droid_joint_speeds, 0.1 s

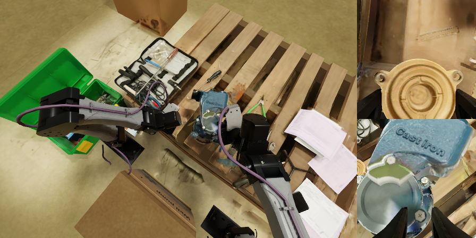R joints 41 85 66 -28 -9 -9, 298 -22 200, 42 56 -72, 80 -60 0, 23. L joints -42 76 30 -27 -20 -43, 213 193 34, 43 6 -90, 8 -100 -3, 69. Camera 56 5 768, 26 20 -95, 61 -79 0

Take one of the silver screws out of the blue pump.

[0.00, 0.00, 0.00, 0.00, 0.00, 0.00, 0.84, 0.00, -0.02, -0.03, 0.00, 0.00, 0.00, 0.34]
